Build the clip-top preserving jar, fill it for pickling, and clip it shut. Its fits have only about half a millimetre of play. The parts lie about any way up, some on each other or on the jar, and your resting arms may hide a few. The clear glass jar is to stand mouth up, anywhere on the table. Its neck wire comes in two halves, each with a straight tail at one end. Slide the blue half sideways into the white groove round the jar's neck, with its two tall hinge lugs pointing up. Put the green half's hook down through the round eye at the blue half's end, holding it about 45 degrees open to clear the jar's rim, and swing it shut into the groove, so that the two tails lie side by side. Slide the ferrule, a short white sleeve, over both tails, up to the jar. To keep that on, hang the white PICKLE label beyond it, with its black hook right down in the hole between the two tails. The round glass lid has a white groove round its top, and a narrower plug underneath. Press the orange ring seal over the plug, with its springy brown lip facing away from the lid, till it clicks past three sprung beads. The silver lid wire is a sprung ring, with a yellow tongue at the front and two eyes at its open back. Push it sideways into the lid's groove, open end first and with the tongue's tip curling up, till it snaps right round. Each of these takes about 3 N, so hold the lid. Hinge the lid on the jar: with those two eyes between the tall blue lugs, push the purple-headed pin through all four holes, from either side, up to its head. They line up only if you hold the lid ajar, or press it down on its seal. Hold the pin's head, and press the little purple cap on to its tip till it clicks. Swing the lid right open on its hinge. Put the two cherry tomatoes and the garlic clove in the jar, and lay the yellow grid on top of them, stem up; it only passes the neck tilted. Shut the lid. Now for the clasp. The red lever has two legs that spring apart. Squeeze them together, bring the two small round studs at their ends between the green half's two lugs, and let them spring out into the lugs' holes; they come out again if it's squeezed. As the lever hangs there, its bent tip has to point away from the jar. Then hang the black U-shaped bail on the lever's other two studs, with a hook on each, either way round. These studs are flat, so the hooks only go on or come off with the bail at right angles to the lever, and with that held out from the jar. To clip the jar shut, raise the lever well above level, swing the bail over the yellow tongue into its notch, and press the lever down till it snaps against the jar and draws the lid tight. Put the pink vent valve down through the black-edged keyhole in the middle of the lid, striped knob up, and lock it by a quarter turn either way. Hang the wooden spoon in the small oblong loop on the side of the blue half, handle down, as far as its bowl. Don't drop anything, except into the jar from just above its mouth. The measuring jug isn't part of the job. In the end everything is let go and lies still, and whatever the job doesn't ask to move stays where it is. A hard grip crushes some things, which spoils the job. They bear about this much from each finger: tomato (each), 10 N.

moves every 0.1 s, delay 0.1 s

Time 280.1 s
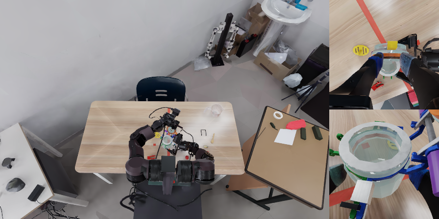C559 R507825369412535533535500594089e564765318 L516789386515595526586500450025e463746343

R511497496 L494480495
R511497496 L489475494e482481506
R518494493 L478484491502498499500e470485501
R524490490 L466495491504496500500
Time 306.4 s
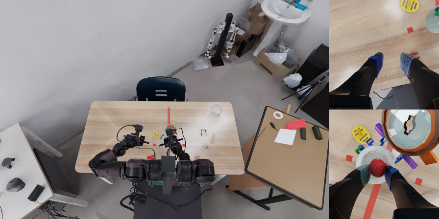C559 R508807370479577561595501531019e553774297 L462792363511590541596501472025e419737303

R499508502
R499509500
R499508501
R498508500e504499505
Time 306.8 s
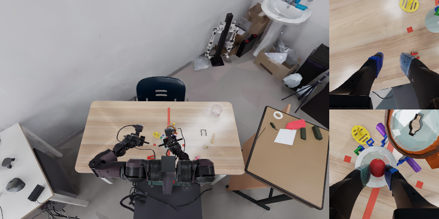C559 R508810371480576562595499531019e553773298 L462792362511591540596501472025e419737302

R498509500e504499506
R500507501
R503504501
R502502501
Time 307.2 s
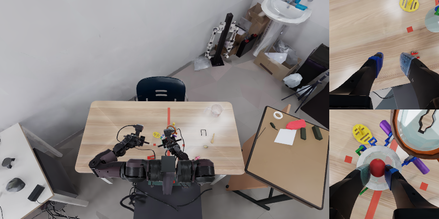C559 R506812371480576561595500531019e553773298 L462792362511591541596501472025e419737302

R502501501
R502501501
R502501500
hold
R502501500
hold
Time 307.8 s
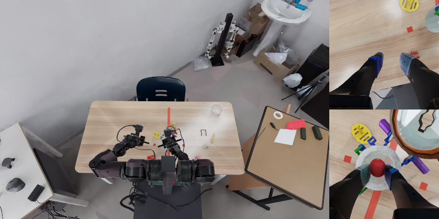C559 R507812371480577561595500531019e553773298 L462792362511591541596501472025e419737302

hold
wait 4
R500500500500500500510
R500500501500500500510
R500500500500500500507
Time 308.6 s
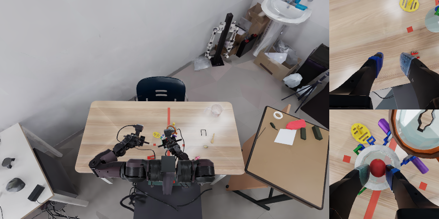C559 R507813371480577561595500531027e554773299 L462792362511591541596501472025e419737302

hold
hold
hold
hold
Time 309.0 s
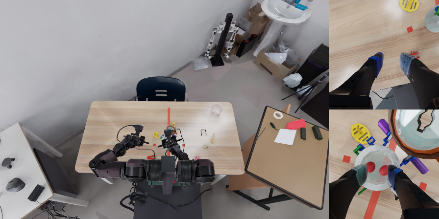C559 R507813371480577561595499531028e554773299 L462792362511591541596501472025e419737302

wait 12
R500495500
R500491500
R501484500
R503478499
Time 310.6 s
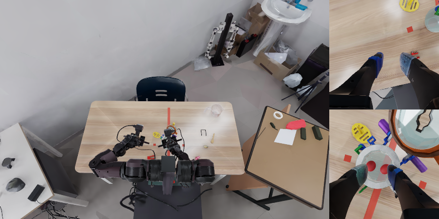C559 R507810370480577560595500531028e555773299 L462792362511591541596501472025e419737302

R514481492498497498507
R524487483495494496507
R530491479494492494500
R532495479494492494500
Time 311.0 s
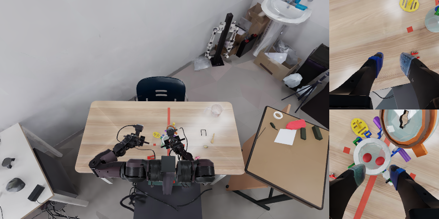C559 R515804365480581555592497538035e562771298 L462792362511591541596501472025e419738302

R533498480493493494500
R535500481493493494500
R521499489496496496500
R524504496496496495500
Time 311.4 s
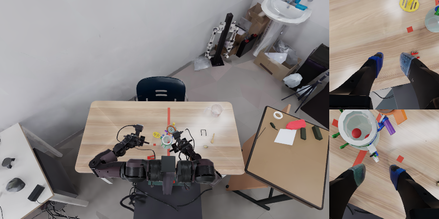C559 R526804358482587546588494546035e572768295 L462792362511591541596501472025e419738302

R528508499494493495500
R538510502493493493500
R538512505493493493500
R538512509494493493500
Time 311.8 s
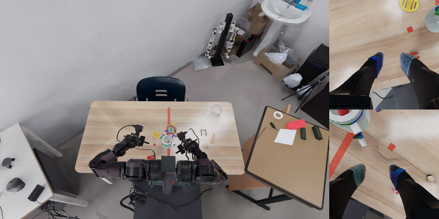C559 R537808357483592534582494557035e579764296 L462792362511591541596501472025e419738302

R538512510494493493500
R525507507496496496500
R525507507496496496500
R529510507495493495500
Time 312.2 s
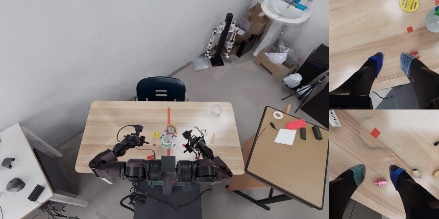C559 R548812358487596526576493565035e583760299 L462792362511591541596501472025e419738302

R538512509494493493500
R524507507496497496500
R523508506496496496500
R527511506494493496500
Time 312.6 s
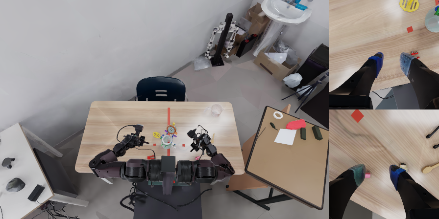C559 R559816361492598519570492571035e585758302 L462792362511591541596501472025e419738302

R534513506493493494500
R524507506496496496500
R518506505497497496500
R518506505497496496500
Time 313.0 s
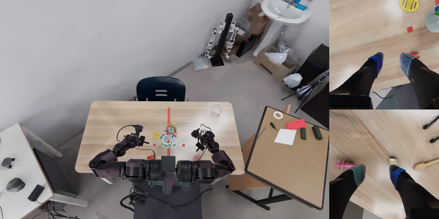C559 R569820362497599511564494577035e586756306 L462792362511591541596501472025e419738302

R517506505497496497500e504490513
R513505504497497498500e505489513
R513503503497498497500
R510502503
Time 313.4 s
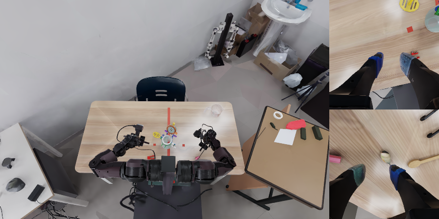C559 R576823363501600506560495580035e587754310 L462792362511591541596501472025e419738302

R506502503499498499500
R506502502499497499500
R506502503499498499500e503491509
R506503503498498499500e503490510
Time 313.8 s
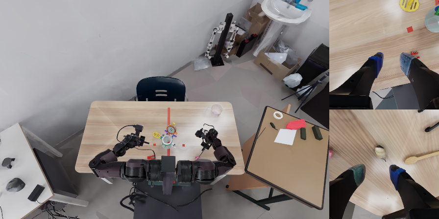C559 R577824364501600504558496582035e587753311 L462792362511591541596501472025e419738302

R507500502
R504499502
hold
hold
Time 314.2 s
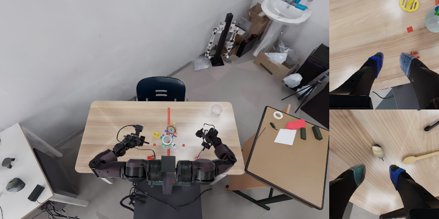C559 R580824364503600503557496582035e587751313 L462792362511591541596501472025e419738302

hold
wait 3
R499508500
R499516500500499501500
R499514499
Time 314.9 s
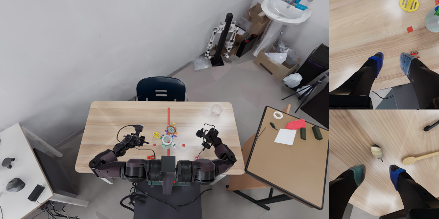C559 R580827365502600504557496582035e587751314 L462792362511591541596501472025e419738302

R498512499500498500500
R498512499e498497507
R498512498e499496508
R501509500499498499500
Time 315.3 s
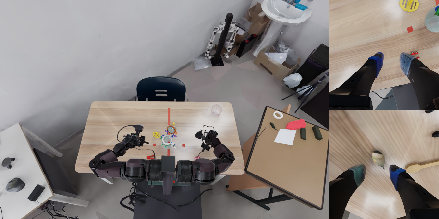C559 R579832363501600503555497584035e585752315 L462792362511591541596501472025e419738302

R502507502
R498508501
R498505500
R499505500
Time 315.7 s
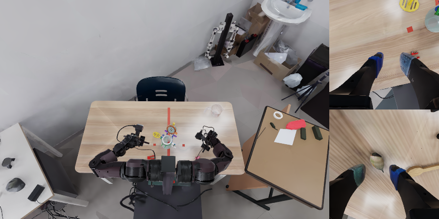C559 R580834364502600503555496583035e584752317 L462792362511591541596501472025e419738302

R499507501e498498506
R498505500e499497506
R499502501
hold
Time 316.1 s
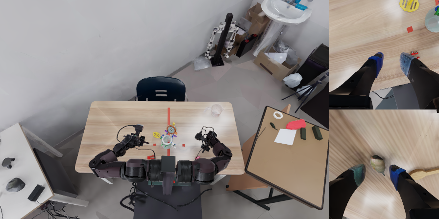C559 R580835364502600503554496584035e584751319 L462792362511591541596501472025e419738302

R499500501501500500494
R499500501500500500494
R499501500500500500488
R499500500500500500488
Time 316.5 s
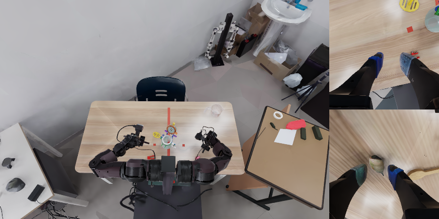C559 R580835364502600503555496584026e584751319 L462792362511591541596501472025e419738302

R499500500500500500488
R499500500500500500488
R499500500500500500489
R499501500500500500494
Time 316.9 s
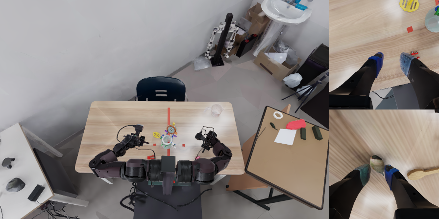C559 R580835364502600503555496584020e584751319 L462792362511591541596501472025e419738302

R499500500500500500494
R500500500500500500494
R500500500500500500504
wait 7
R497485499
R494471499
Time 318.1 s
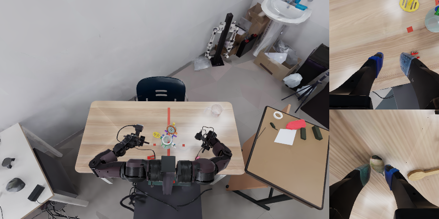C559 R578834364502600502554497584020e585751318 L462792362511591541596501472025e419738302

R497476501
R489481500503501501500
R476481499504502502500
R473483498504500504500
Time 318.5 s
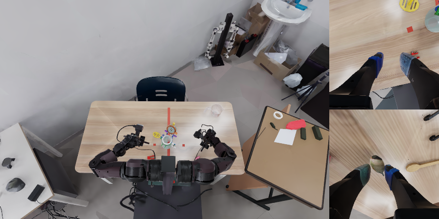C559 R573825364501600506556494583020e588748316 L462792362511591541596501472025e419738302

R473486496503500503500
R472486495503501502500
R468486496503501503500
R468487496503501503500
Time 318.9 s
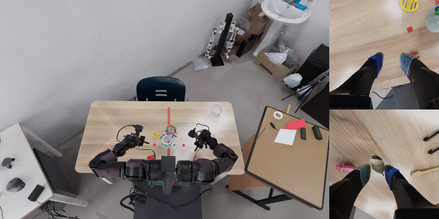C559 R562819363498599511557493582020e589748315 L462792362511591541596501472025e419738302

R466487496503501503500
R464487496503500504500
R464486496504500504500
R465486496504500504500
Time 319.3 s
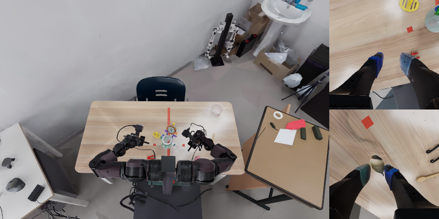C559 R549814362494599516560491580020e587750315 L462792362511591541596501472025e419738302

R465487496503500504500
R466487497503500503500
R465486498504500503500
R465485498504500503500
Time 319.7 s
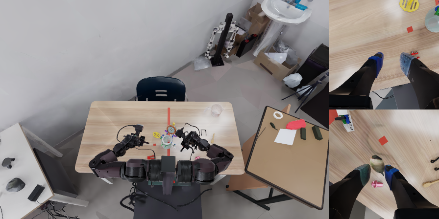C559 R536809361490598520562490578020e583753318 L462792362511591541596501472025e419738302

R465486499504500503500
R463487502505500503500
R466488502505500503500
R467493508507501505500
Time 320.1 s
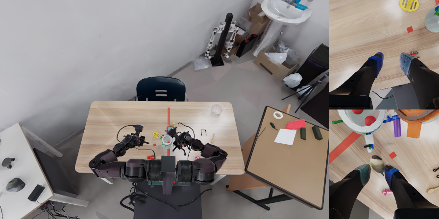C559 R523804361487596525563488577020e577756321 L462792362511591541596501472025e419738302

R467498516510502507500
R476500513508502506500
R481505511507502505500 Le502505498
R483508511507502505500 Le502505498
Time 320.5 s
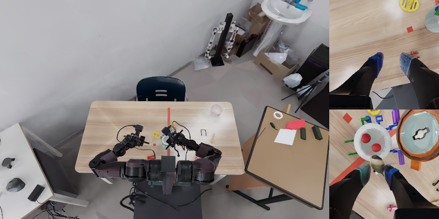C559 R512803367480590538567484573020e571759323 L462792362511591541596501472025e419738302

R484509509506502505500
R488507507504502503500
R494510504
R496511501
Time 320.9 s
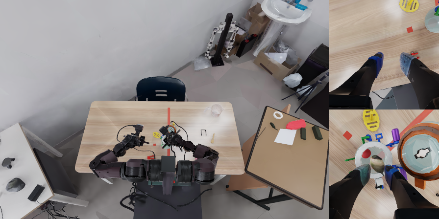C559 R507806370476586544569483570020e568761322 L462792362511591541596501472025e419739302

R499512500
R499510500
R499509500
R499509500
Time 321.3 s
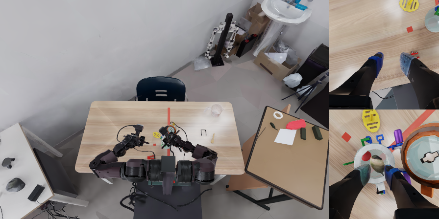C559 R507809371477587544570483569020e567762322 L462792362511591540596501472025e419739302

R498510500
R499507500
R499504499
hold
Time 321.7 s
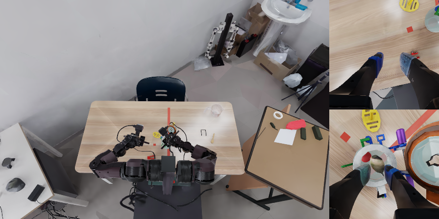C559 R506811371477587544570483570020e566762322 L462792362511591541596501472025e419739302

hold
hold
hold
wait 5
R500500500500500500514
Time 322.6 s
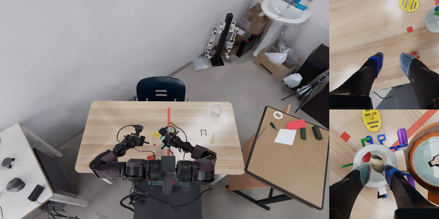C559 R506811371477587544569483570020e566763322 L462792362511591541596501472025e419739302

R500500500500500500510
R500500500500500500506
hold
hold
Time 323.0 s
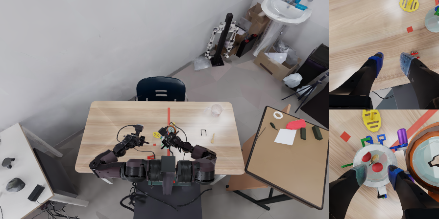C559 R506811371477587544569483570030e566763322 L462792362511591541596501472025e419739302

hold
hold
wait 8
R500495500
R500491500
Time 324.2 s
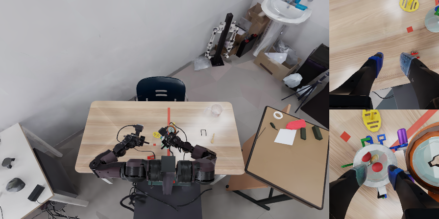C559 R506812371477587544569483570030e566762322 L462792362511591541596501472025e419739302

R502482500
R504476501
R516475502501505502500 L508509508501502500500
R526478499499509502500 L517519516502505499500
